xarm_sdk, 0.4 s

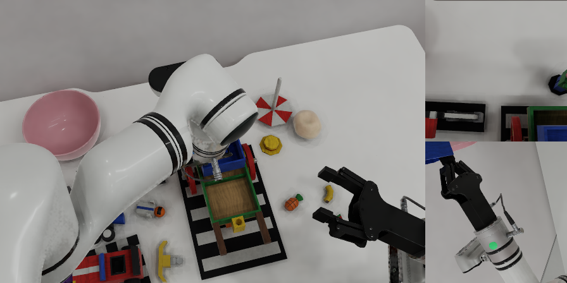R 264 -123 282, 54 79 30, -84 48 25, 59. L 428 6 117, 27 1 -96, 1 -100 -1, 3. Camera 111 68 804, 45 -11 -89, -25 -97 0
right.set_servo_cartesian([264.0, -123.1, 281.9, 40.4, 67.2, 98.5])
right.set_gripper_position(842)
left.set_servo_cartesian([427.9, 5.8, 116.8, -179.7, -15.5, 0.3])
left.set_gripper_position(36)

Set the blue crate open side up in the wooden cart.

right.set_servo_cartesian([264.0, -123.2, 281.8, 40.4, 67.2, 98.5])
right.set_gripper_position(849)
left.set_servo_cartesian([427.4, 6.1, 104.1, -179.6, -15.4, 0.4])
left.set_gripper_position(0)
